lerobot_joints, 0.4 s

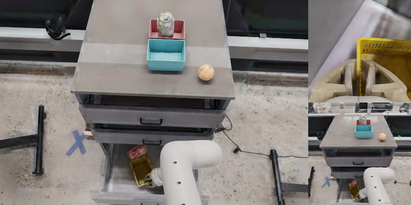R joints 11 89 16 80 63 24 -166, 465 26 185, -14 60 -79, 91 40 14, 3. Camera 144 -20 1627, 51 1 -86, 2 -100 0
{"j1.pos": 11.3, "j2.pos": 89.4, "j3.pos": 15.8, "j4.pos": 80.2, "j5.pos": 63.2, "j6.pos": 23.6, "j7.pos": -166.2, "grip.pos": 2}

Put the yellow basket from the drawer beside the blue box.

{"j1.pos": 10.9, "j2.pos": 88.4, "j3.pos": 15.6, "j4.pos": 81.1, "j5.pos": 63.2, "j6.pos": 23.6, "j7.pos": -165.9, "grip.pos": 0}
